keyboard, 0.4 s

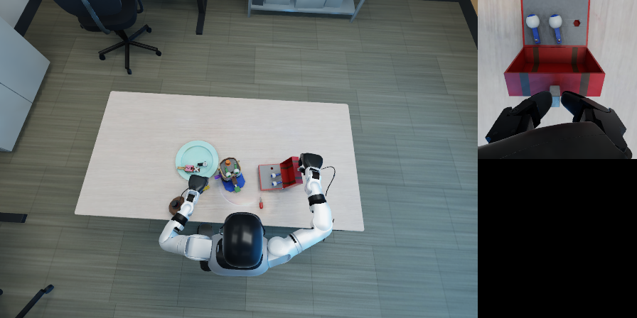R 311 956 287, -8 100 0, -8 -1 100, 10, tips -8 74 128, -7 89 126, -47 41 57. L -172 1090 213, 0 100 1, 46 -1 89, 25, tips 3 67 123, 2 100 128, 45 46 56. Camera 1132, 1 95 32, 100 -1 0

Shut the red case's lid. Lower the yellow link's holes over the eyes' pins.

R> z28 thumb -1 -10 3 index -3 9 3 L> a2 f16 e1 z6
